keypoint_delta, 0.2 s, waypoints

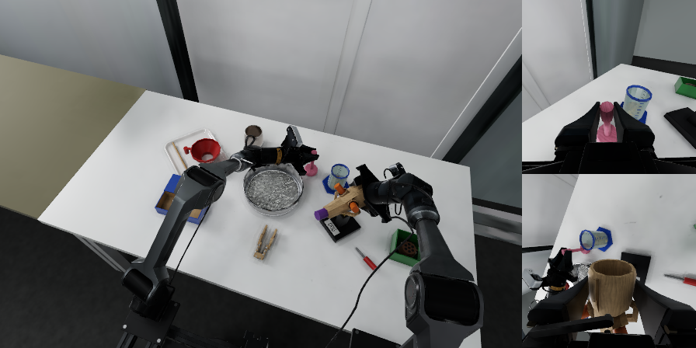R 281 759 462, -23 87 45, 41 50 -76, 64. L 176 825 668, 93 26 24, 25 0 -97, 21. Camera 928, 0 82 58, 100 1 0

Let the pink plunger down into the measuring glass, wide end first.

R500500500505506491495494510 L500462499496501512503501486
